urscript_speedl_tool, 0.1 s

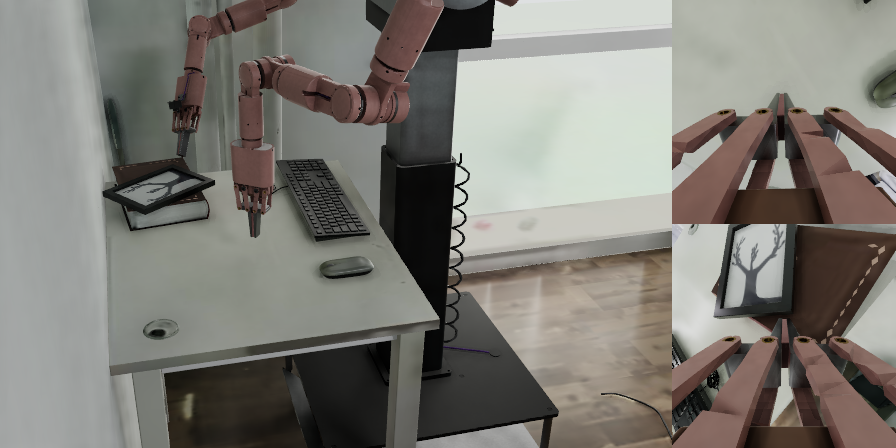R -382 776 1931, -10 79 -61, -76 33 56, 0. L -168 799 1546, -1 100 0, 93 1 -37, 0. Base. Head 0 52. Camera 867, 0 45 89, 100 0 0

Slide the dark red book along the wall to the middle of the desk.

speedl(in_tool([0.007, 0.025, -0.033, -0.01, 0.00, -0.03]), a=5) # right
rq_move(255) # right
speedl(in_tool([0.000, 0.000, 0.000, 0.00, 0.00, 0.00]), a=5) # left
rq_move(255) # left
set_base([0.000, 0.000, 0.00])
set_head([0.00, 0.00])
